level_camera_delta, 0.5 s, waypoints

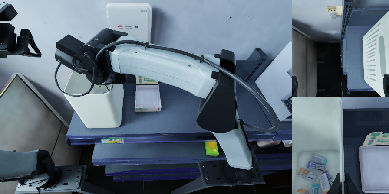R -108 358 376, 0 71 70, 100 -2 2, 4. L -362 253 349, 0 88 48, 100 -2 3, 98. Camera 564, 1 79 61, 100 -1 0

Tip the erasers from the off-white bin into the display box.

R528451456477517530496 L500500500
